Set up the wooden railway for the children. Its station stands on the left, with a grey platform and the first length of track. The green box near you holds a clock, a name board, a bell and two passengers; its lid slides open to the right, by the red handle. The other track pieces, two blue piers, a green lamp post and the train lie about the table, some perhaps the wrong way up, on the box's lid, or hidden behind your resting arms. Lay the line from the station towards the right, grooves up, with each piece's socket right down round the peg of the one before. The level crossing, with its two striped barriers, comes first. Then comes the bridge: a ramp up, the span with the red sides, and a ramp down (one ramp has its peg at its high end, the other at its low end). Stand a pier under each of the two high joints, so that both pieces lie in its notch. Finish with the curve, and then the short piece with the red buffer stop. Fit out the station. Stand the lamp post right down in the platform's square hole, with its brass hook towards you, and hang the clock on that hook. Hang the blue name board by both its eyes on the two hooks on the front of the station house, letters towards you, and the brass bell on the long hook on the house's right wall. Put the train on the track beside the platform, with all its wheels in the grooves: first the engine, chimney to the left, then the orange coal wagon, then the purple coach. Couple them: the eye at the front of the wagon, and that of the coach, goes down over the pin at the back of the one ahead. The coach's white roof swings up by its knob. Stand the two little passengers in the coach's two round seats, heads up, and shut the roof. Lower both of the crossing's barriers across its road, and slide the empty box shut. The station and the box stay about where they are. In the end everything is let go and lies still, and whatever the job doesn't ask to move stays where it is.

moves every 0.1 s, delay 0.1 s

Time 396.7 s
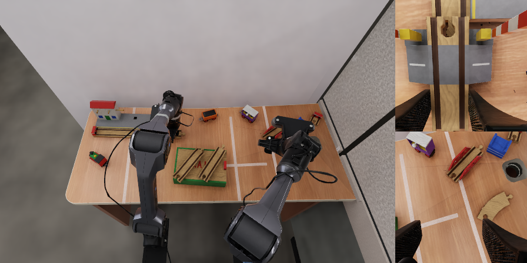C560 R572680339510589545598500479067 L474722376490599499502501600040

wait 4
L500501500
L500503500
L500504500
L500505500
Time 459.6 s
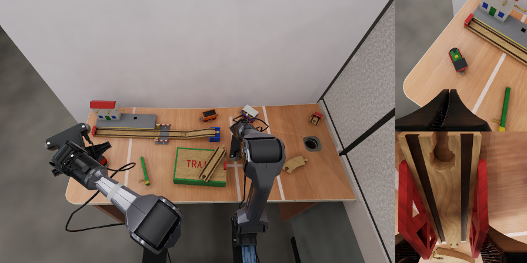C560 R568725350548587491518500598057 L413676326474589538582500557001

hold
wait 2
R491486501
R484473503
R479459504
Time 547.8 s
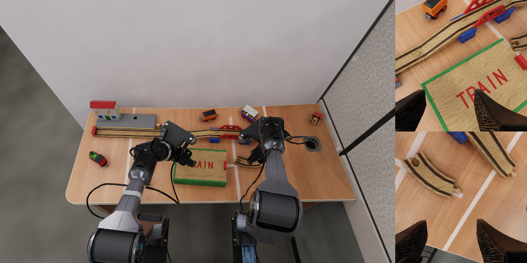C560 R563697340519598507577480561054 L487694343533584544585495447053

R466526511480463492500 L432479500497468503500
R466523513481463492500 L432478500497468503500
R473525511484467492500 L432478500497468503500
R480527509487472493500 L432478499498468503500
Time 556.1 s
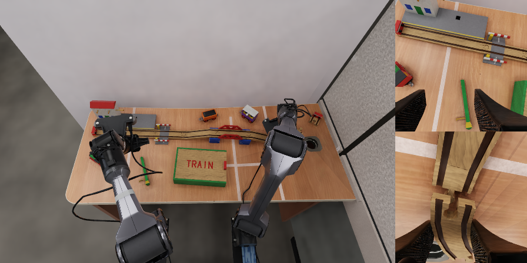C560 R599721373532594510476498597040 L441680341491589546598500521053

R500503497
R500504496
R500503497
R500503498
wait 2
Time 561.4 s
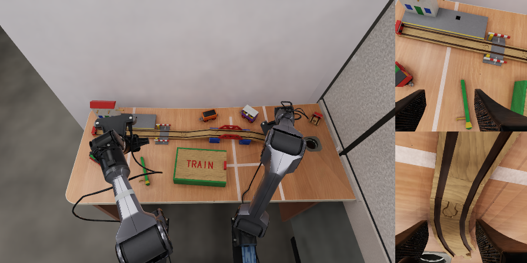C560 R598724372533594509476499597052 L441680341491589546598500521053

R496474499504510504500
R505482503509519508500
R513488508515528511500
R518491508518534513500
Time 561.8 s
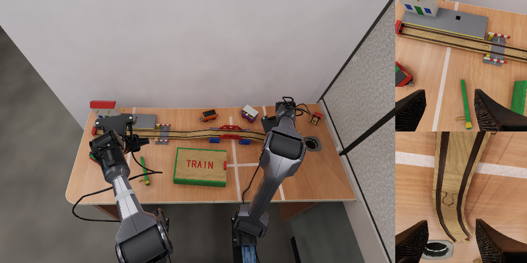C560 R597717373530595511486493599052 L441680341491589546598500521053

R520493509519536514500
R520495510518536515500
R520496513519536515500
R520495514520537515500
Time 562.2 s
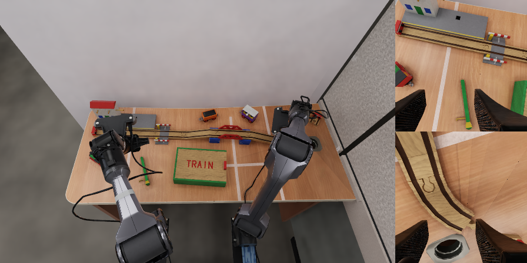C560 R603716374522596517527477594052 L441680341491589546598500521053

R521495514520537514500
R521494514521537514505
R522494515521537514500
R522493515521537514500
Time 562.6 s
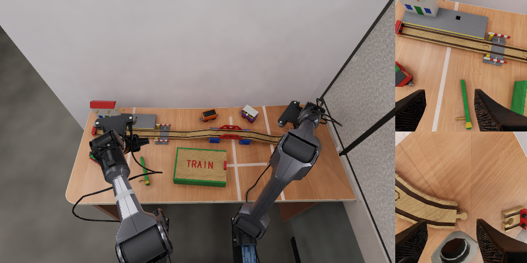C560 R609715377517594529565467569055 L441680341491589546598500521053

R523492515521537514500
R524492515521537514500
R524492514521537514500
R525491514521537514500
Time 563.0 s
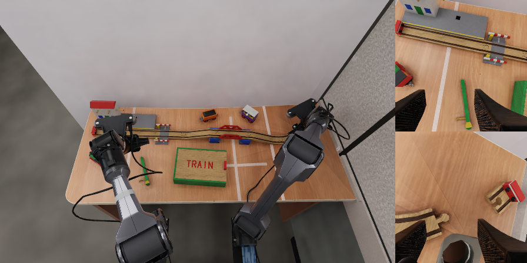C560 R615715380518590540590469530056 L441680341491589546598500521053

R525491514521538513500
R525491514520538513500
R526491514521538513500
R526491513521537514500
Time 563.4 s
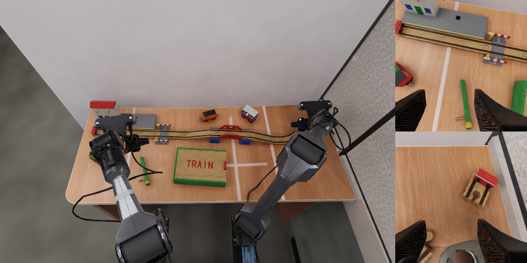C560 R622714384524584549597481485056 L441680341491589546598500521053

R526495515519532512500
R526500517516528510500
R519499513511518505500
R512497508506510502500
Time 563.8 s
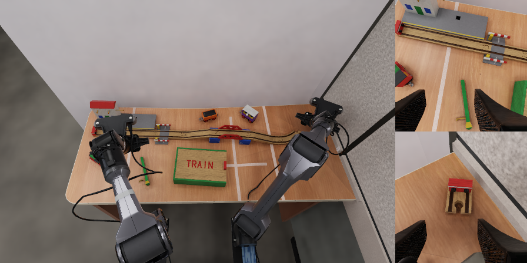C560 R628715388531579553587499450056 L441680341491589546598500521053

R507494504503503499500
R505493504502501498500
R504493504
R504493504
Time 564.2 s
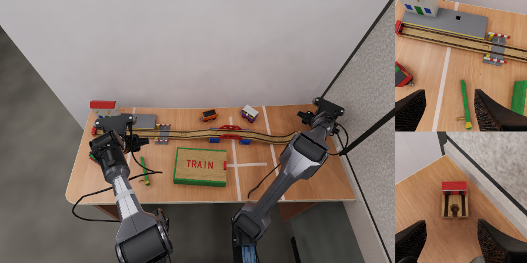C560 R629716388533578553584501446056 L441680341491589546598500521053

R504494504
R502496503
R501498501
hold
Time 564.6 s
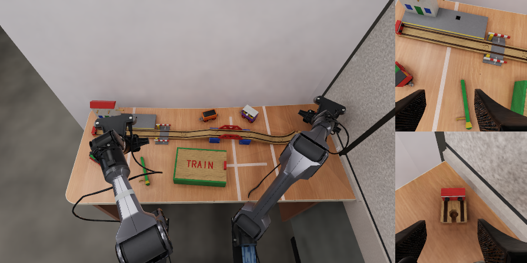C560 R630714389534577554584501446056 L441680341491589546598500521053

hold
R506514510
R512528520
R514532523
R511530519
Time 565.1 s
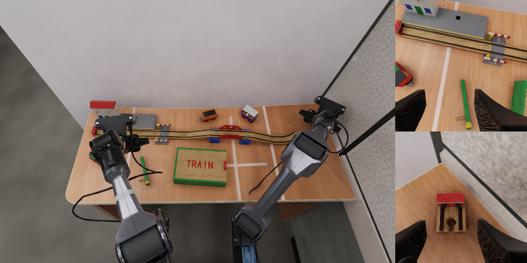C560 R634719393535577554584501445056 L441680341491589546598500521053

R506517512
R504506505
R502499502
R501498501
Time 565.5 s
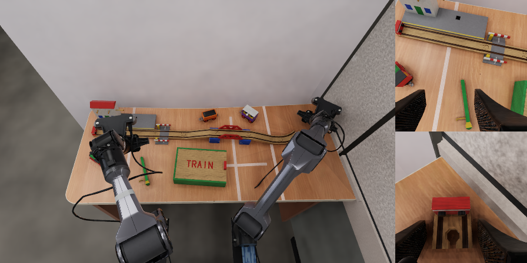C560 R635726397534577554584501446056 L441680341491589546598500521053

hold
hold
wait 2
R500500500501500500471
R500500500501500500471
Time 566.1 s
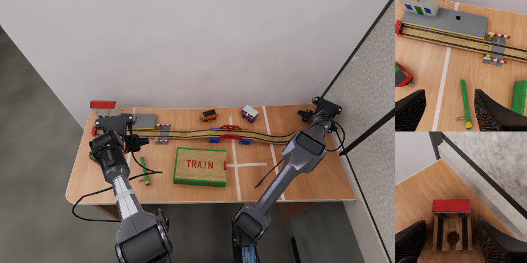C560 R635725397534577554584501446050 L441680341491589546598500521053

R500500499500500500484
R500501499500500501489
R500501499500500501489
R500501499500500501489
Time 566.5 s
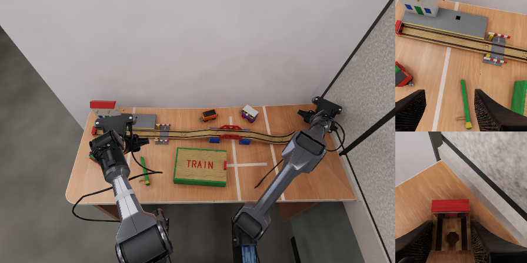C560 R635725397534577554584501446039 L441680341491589546598500521053

hold
R500501498
hold
hold
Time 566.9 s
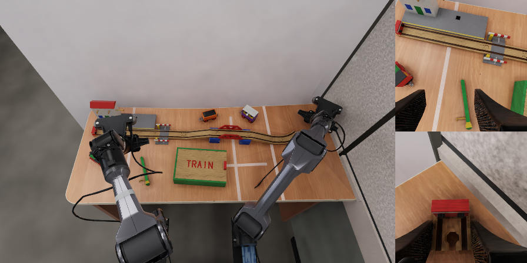C560 R635725397534577555584502446039 L441680341491589546598500521053

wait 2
R490489499500496500490
R482478499500493500490
R461478500500485499490
R445481503500478499490
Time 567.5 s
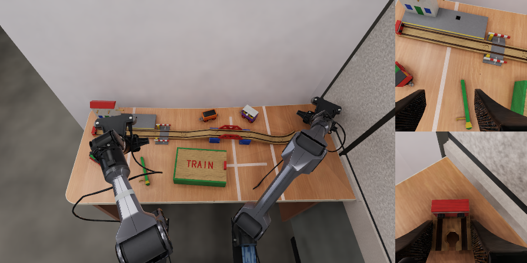C560 R632723396531578555586502449039 L441680341491589546598500521053

R434487504501474498490
R428491505501472499490
R428491504501472499490
R430491504501472499490
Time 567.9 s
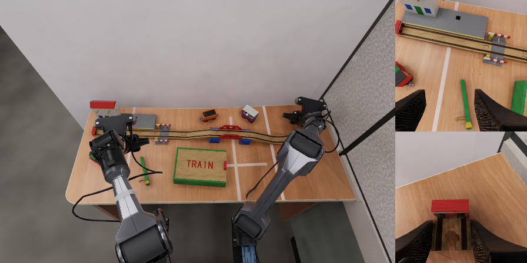C560 R612720396515578561597502475039 L441680341491589546598500521053

R444498504501479499490
R458506505501485499490
R477506503501492499490
R490501502501496499490
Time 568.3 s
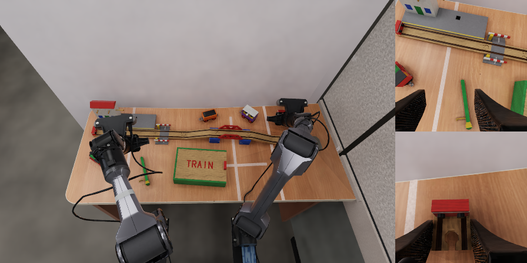C560 R595721397500577563600502498039 L441680341491589546598500521053

R497498502
R499498501
R499498501
R499498501
R499498501
R499498501
hold
R500502501
R500505500
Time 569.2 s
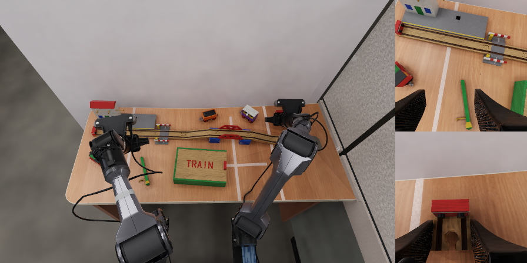C560 R594721397499577564600501500039 L441680341491589546598500521053

R500507500
R500510500
R500512500
R499514499498500501490
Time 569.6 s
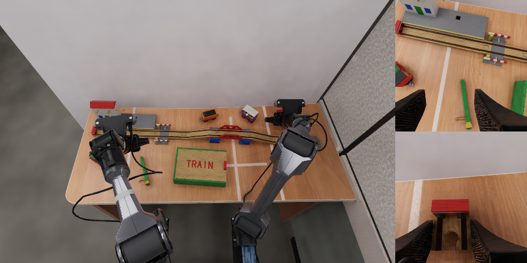C560 R594722398500576565600500499039 L441680341491589546598500521053

R499512498
R499509498
R499507499
R499507499
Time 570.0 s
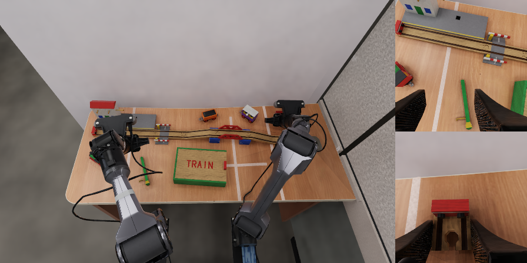C560 R594723398500576565600500499040 L441680341491589546598500521053

R499507499
R499507499
R499505499
R499503500
hold
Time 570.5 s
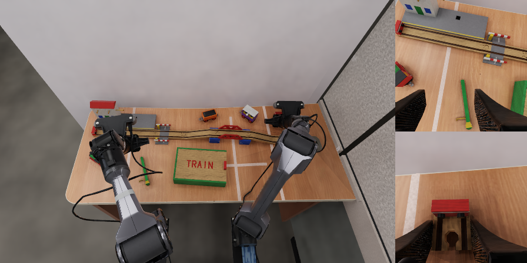C560 R594725397500577564600501499040 L441680341491589546598500521053

hold
hold
hold
R501499500500500500516
R501499500500500500516
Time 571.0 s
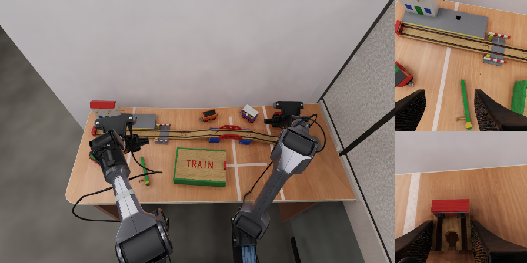C560 R594725397500577563600501499042 L441680341491589546598500521053

R500499501500500500511
hold
hold
hold
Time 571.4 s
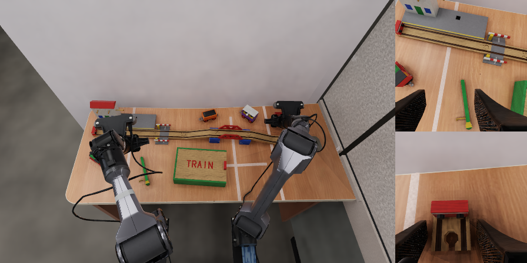C560 R594725397500577563600501499054 L441680341491589546598500521053

R500490491
R500480482
R499470474
R500464469
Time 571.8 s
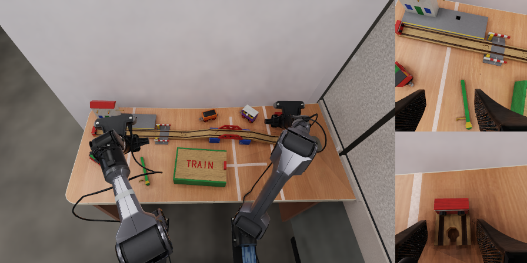C560 R593722395500577563600500500054 L441680341491589546598500521053

R500474477
R499487487
R499496493
R498499495
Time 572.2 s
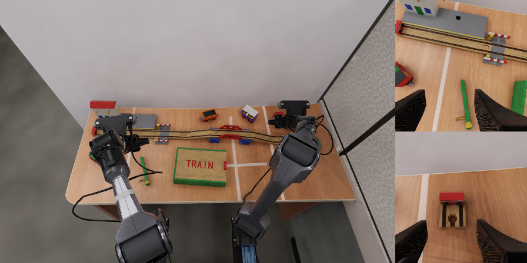C560 R594714390501577564600500500054 L441680341491589546598500521053

R499498495
R499498495
R499498496
R500499498
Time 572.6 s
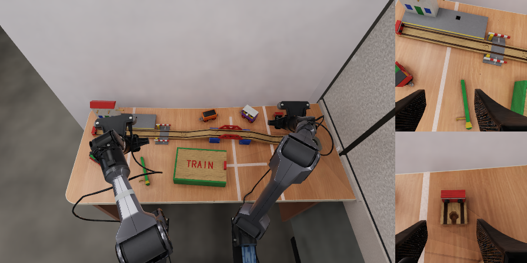C560 R594714389500577563600500500054 L441680341491589546598500521053

hold
hold
hold
R500496503491500500512
R499493506482500500512
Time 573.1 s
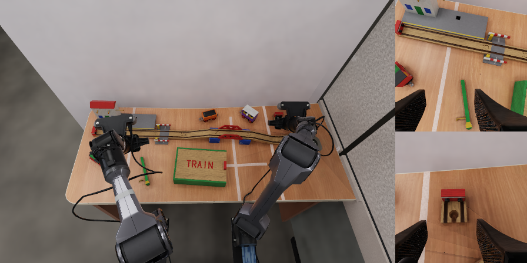C560 R594714388500578563600501499057 L441680341491589546598500521053

R500490509472501500506
R499492509465501499500
R498503506466502500500
R499511505470502500500
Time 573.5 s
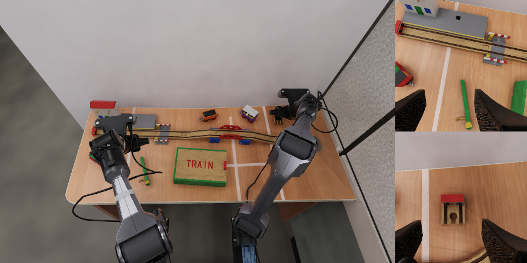C560 R594709392500592539600501500065 L441680341491589546598500521053

R498513503481501500500
R499511501490501500500
R500507500496500500500
R500504502
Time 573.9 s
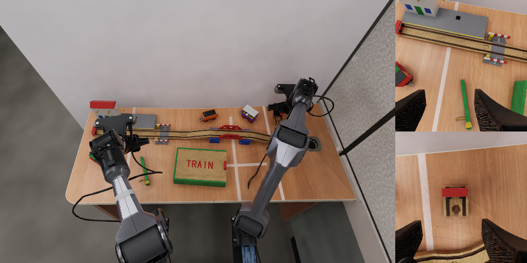C560 R593711392499598518600501499065 L441680341491589546598500521053

R500504503
R500504504
R500503503
R500502502
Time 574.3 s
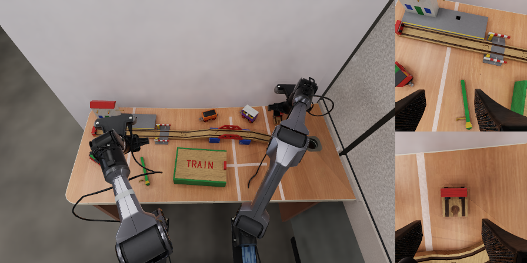C560 R593712392499598518600501499065 L441680341491589546598500521053

hold
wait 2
R500511503
R500522506
R501532509
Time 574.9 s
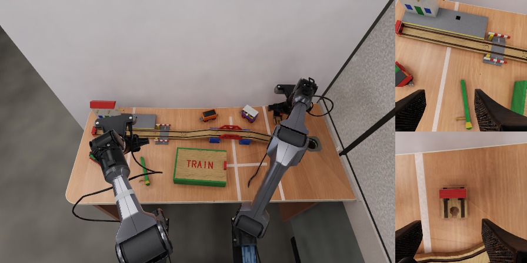C560 R594713393499598517600501499065 L441680341491589546598500521053

R501537510
R500532507
R500525505
R500514503
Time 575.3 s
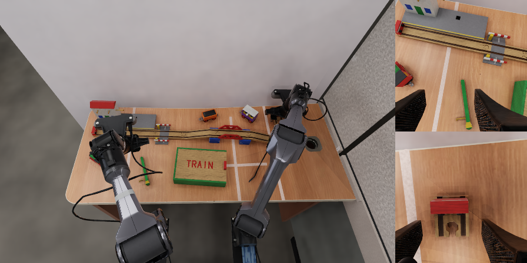C560 R594724395499599517600501499065 L441680341491589546598500521053

R500506502
R499502501
R500502500
R499502500
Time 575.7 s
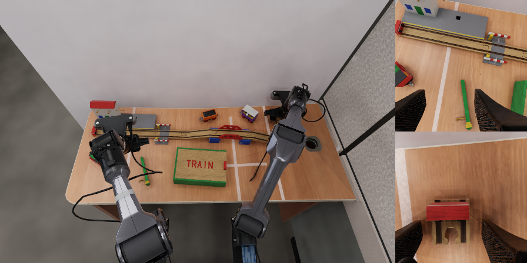C560 R594726396499599517600501499065 L441680341491589546598500521053

hold
hold
hold
R500499500500500500462
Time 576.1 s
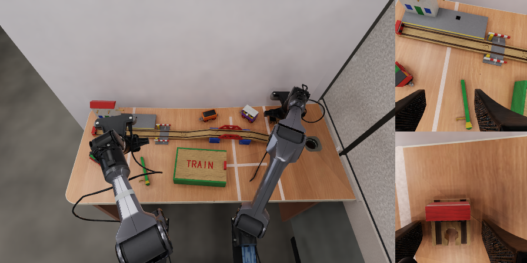C560 R594726396499599517600501499065 L441680341491589546598500521053

R500499500500500500462
R500499500500500500476
R500499500500500500489
R500499500500500500489
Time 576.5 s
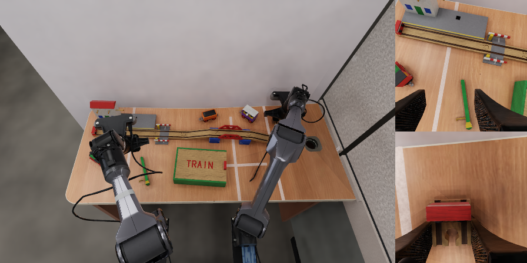C560 R594726396499598517600501499040 L441680341491589546598500521053

R500499500500500500489
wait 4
R505488497500505500490
R510476494500510500490
R521475489500521501490
R533478484501531500490
R542484480501538500490
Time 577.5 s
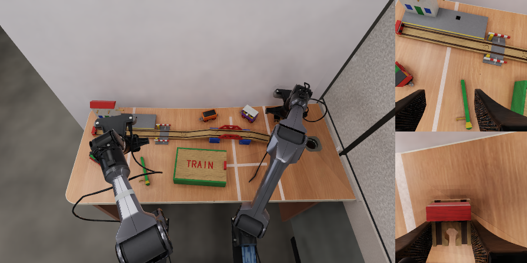C560 R596722394500599517599502486039 L441680341491589546598500521053

R545488478501540499490
R543490477500540500490
R541490478500539500490
R530498481500531500490
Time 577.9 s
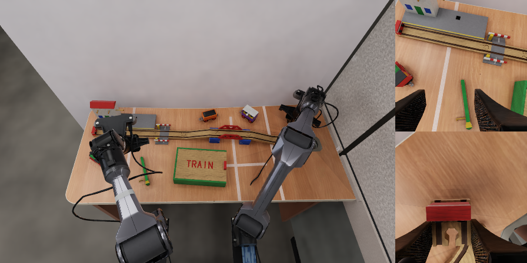C560 R609719388508599515583502445040 L441680341491589546598500521053

R521506485500522500490
R511508491500511500490
R506505496500505499490
R504502498
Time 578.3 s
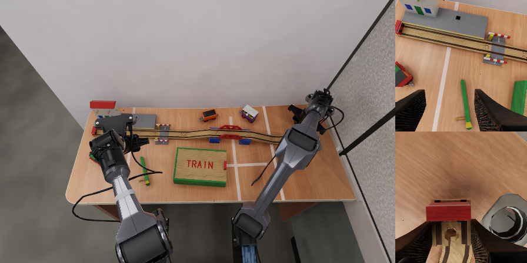C560 R614720383510599512568502426040 L441680341491589546598500521053

R504501499
R504500499
R504499499
R503500499
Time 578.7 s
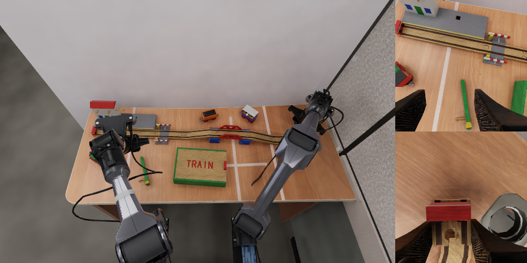C560 R614720383511599512567501426040 L441680341491589546598500521053

R502500500
R502500499
hold
hold
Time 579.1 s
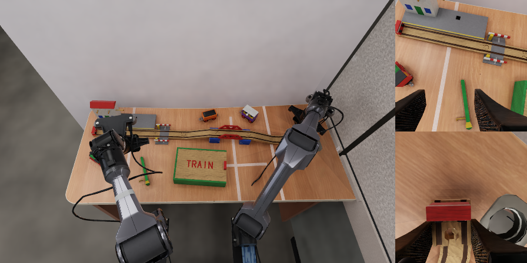C560 R615720383512599512567501426040 L441680341491589546598500521053

hold
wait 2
R499501498
R498503496
R498503496
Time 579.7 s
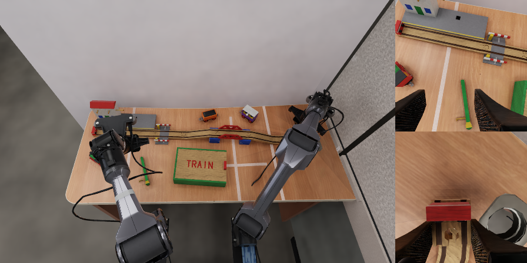C560 R615721382512599512567501426040 L441680341491589546598500521053

R499504498
R500505500
R500503501
hold
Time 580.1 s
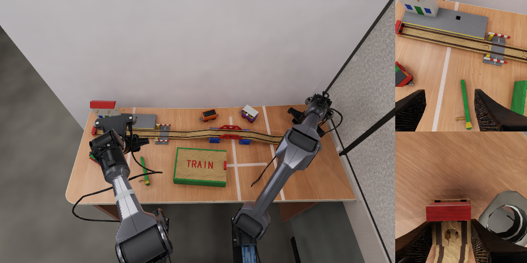C560 R614722382512599512567501426040 L441680341491589546598500521053

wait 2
R499502500
R499504499
R499505499
R500504500
